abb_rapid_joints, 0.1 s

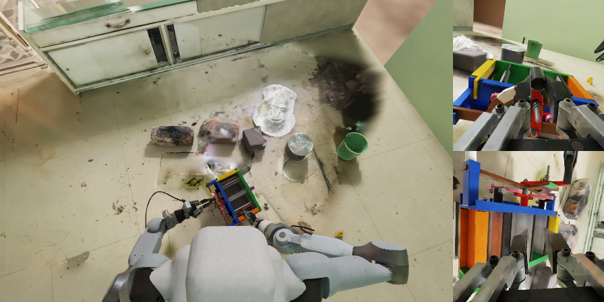R joints -45 20 -54 127 -45 -25 -7, 274 -83 246, 53 53 -66, 50 43 75, 19. L joints 76 -60 -12 -72 -37 -27 60, 338 76 213, 46 -89 0, -87 -44 24, 16. Camera 46 15 1509, 41 -2 -91, 0 -100 2
T_ROB_R: MoveAbsJ [-44.9,20.1,-53.8,126.9,-45.2,-24.5,-7.0], vmax, fine, tool0;
T_ROB_R: g_MoveTo 18.9;
T_ROB_L: MoveAbsJ [76.2,-60.2,-12.0,-72.5,-37.0,-26.9,59.6], vmax, fine, tool0;
T_ROB_L: g_MoveTo 16.0;

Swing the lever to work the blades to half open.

T_ROB_R: g_MoveTo 19.5;
T_ROB_L: MoveAbsJ [75.9,-61.2,-13.7,-71.9,-37.3,-23.6,61.0], vmax, fine, tool0;
T_ROB_L: g_MoveTo 0.0;
